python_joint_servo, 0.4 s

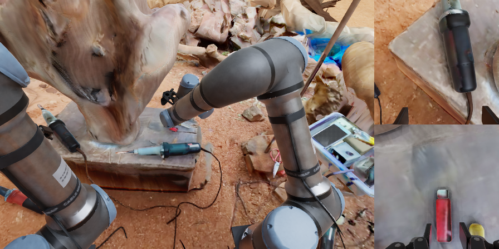R joints -63 -133 -101 -24 97 -30, 645 -75 52, 13 20 -97, 85 -53 0, 38. L joints -43 -102 -138 -15 71 11, 468 480 161, 41 -4 -91, 49 -83 26, 88. Camera -113 1 886, 66 -13 -74, -13 -99 6
right.servo_j([-1.091, -2.328, -1.756, -0.422, 1.695, -0.520])
right.gripper.move(0.038)
left.servo_j([-0.747, -1.772, -2.403, -0.264, 1.238, 0.199])
left.gripper.move(0.088)

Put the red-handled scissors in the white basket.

right.servo_j([-1.230, -2.187, -2.051, -0.140, 1.659, -0.370])
right.gripper.move(0.044)
